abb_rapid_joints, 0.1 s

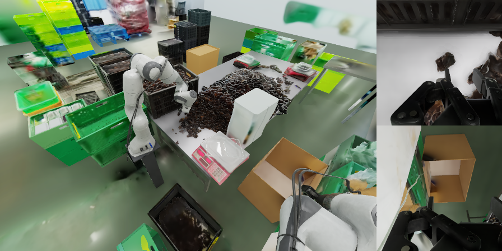R joints 3 -63 9 -160 5 125 7, 345 -440 399, 48 2 -88, 0 100 2, 87. L joints -4 11 8 -143 53 144 48, 451 617 63, 2 50 -87, 100 -5 -1, 41. Camera -131 -254 994, 40 54 -74, 80 -60 0
T_ROB_R: MoveAbsJ [3.4,-63.4,8.7,-160.0,4.6,125.5,6.8], vmax, fine, tool0;
T_ROB_R: g_MoveTo 87.3;
T_ROB_L: MoveAbsJ [-4.4,11.3,8.3,-143.3,53.4,144.2,48.3], vmax, fine, tool0;
T_ROB_L: g_MoveTo 40.8;

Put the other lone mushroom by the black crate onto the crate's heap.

T_ROB_L: MoveAbsJ [-3.9,5.7,9.2,-150.1,59.6,148.0,49.0], vmax, fine, tool0;
T_ROB_L: g_MoveTo 40.5;
